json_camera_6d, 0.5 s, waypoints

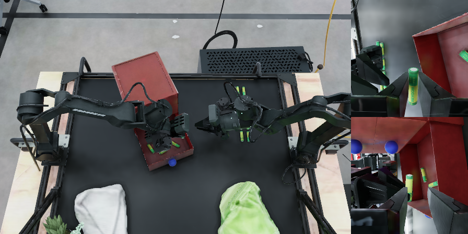R 84 34 995, -93 14 34, 37 39 85, 21. L 21 62 991, 70 31 64, -71 29 64, 9. Camera 1037, -1 -42 -91
{"right": {"position": [0.084, 0.034, 0.995], "rotation": [0.016, -0.911, 0.412, 0.366, 0.389, 0.845], "gripper": 0.021}, "left": {"position": [0.021, 0.062, 0.991], "rotation": [-0.009, 0.906, -0.423, -0.712, 0.291, 0.639], "gripper": 0.009}}

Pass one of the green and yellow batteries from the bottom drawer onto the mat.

{"right": {"position": [0.070, 0.037, 0.983], "rotation": [0.019, -0.909, 0.417, 0.244, 0.409, 0.880], "gripper": 0.022}, "left": {"position": [0.035, 0.056, 0.978], "rotation": [-0.026, 0.909, -0.416, -0.630, 0.308, 0.713], "gripper": 0.000}}
